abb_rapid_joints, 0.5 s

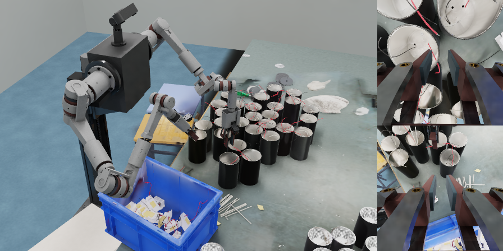R joints 165 -53 -128 -117 87 99 16, 414 -161 339, 32 50 -81, 84 -55 -1, 16. L joints -139 -100 148 -79 -38 111 -25, 524 48 184, 0 -1 -100, -67 -74 1, 26. Camera 863 -1477 1347, -28 78 -56, 94 34 0
T_ROB_R: MoveAbsJ [164.8,-53.3,-128.4,-116.9,86.6,98.7,15.6], vmax, fine, tool0;
T_ROB_R: g_MoveTo 15.9;
T_ROB_L: MoveAbsJ [-138.9,-100.3,148.0,-79.2,-38.4,111.4,-24.8], vmax, fine, tool0;
T_ROB_L: g_MoveTo 25.5;

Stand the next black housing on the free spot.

T_ROB_R: g_MoveTo 17.6;
T_ROB_L: MoveAbsJ [-136.9,-99.8,149.2,-77.9,-37.1,108.9,-24.3], vmax, fine, tool0;
T_ROB_L: g_MoveTo 26.2;
